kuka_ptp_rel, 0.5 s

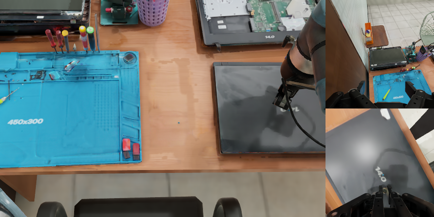R joints 87 -92 136 -134 -90 -63, 375 -287 56, 0 0 -100, -86 50 0, 13. L joints -48 -50 -109 -85 66 -137, 378 413 459, 55 -4 -83, -12 -99 -3, 88. Camera -11 22 835, 42 -5 -90, -3 -100 4

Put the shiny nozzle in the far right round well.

R: PTP_REL {A1 14.01, A2 10.73, A3 -12.47, A4 1.75, A5 0.00, A6 14.01}
R: GRIP(0.0)
